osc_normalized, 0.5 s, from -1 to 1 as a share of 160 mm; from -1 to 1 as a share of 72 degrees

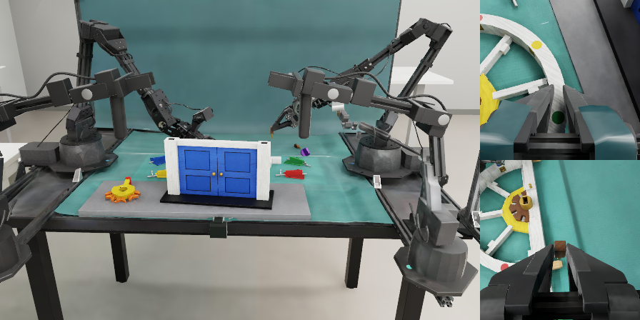R 59 -146 109, 8 80 -60, 99 -14 -4, 10. L -101 16 32, -22 -79 -58, -96 27 0, 7. Camera -1175 -92 477, 93 4 -36, 5 -100 0

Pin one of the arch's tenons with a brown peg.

[-0.157, 0.074, -0.152, 0.035, -0.022, 0.228, 1.00, 0.000, 0.000, 0.000, 0.000, 0.000, 0.000, 0.78]
